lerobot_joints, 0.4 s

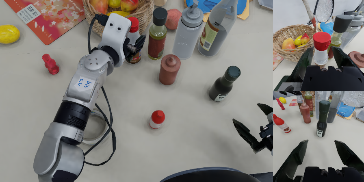R joints -2 -100 55 -22 73 -41 -4, 245 -221 81, 83 35 -43, 39 -92 0, 69. L joints -73 29 -38 40 -46 22 -15, 473 16 127, 74 -59 -34, -62 -78 0, 47. Camera 99 58 668, 37 -4 -93, -12 -99 0
{"right_j1.pos": -2.1, "right_j2.pos": -99.9, "right_j3.pos": 54.8, "right_j4.pos": -21.9, "right_j5.pos": 73.4, "right_j6.pos": -40.8, "right_j7.pos": -4.2, "right_grip.pos": 85, "left_j1.pos": -73.1, "left_j2.pos": 29.0, "left_j3.pos": -37.6, "left_j4.pos": 39.5, "left_j5.pos": -45.8, "left_j6.pos": 22.4, "left_j7.pos": -15.0, "left_grip.pos": 58}

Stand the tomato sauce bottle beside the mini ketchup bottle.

{"right_j1.pos": -2.1, "right_j2.pos": -99.9, "right_j3.pos": 54.8, "right_j4.pos": -21.9, "right_j5.pos": 73.4, "right_j6.pos": -40.8, "right_j7.pos": -4.2, "right_grip.pos": 86, "left_j1.pos": -72.6, "left_j2.pos": 29.8, "left_j3.pos": -37.3, "left_j4.pos": 38.2, "left_j5.pos": -46.2, "left_j6.pos": 22.8, "left_j7.pos": -14.5, "left_grip.pos": 58}
